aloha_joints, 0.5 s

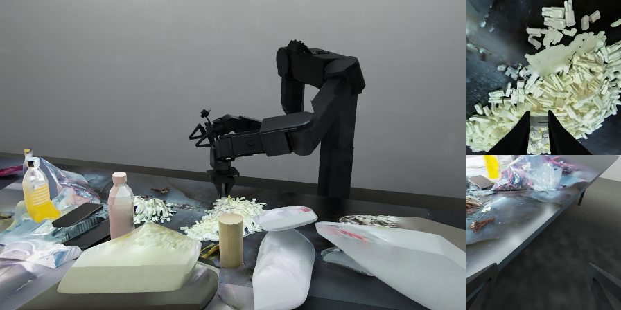R joints 3 6 -1 -112 -5 -1 43, 437 -236 126, 92 -2 -39, -1 -100 2, 99. L joints 66 -37 -84 71 55 -54 -66, 471 218 72, -1 1 -100, -100 4 1, 19. Camera 1005 1739 811, -33 -88 -34, -94 35 0
[1.152, -0.645, -1.470, 1.235, 0.958, -0.945, -1.154, 0.19, 0.049, 0.098, -0.019, -1.960, -0.080, -0.015, 0.744, 0.99]

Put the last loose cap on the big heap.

[1.153, -0.641, -1.466, 1.232, 0.956, -0.948, -1.153, 0.16, 0.049, 0.093, -0.015, -1.958, -0.074, -0.016, 0.742, 0.99]
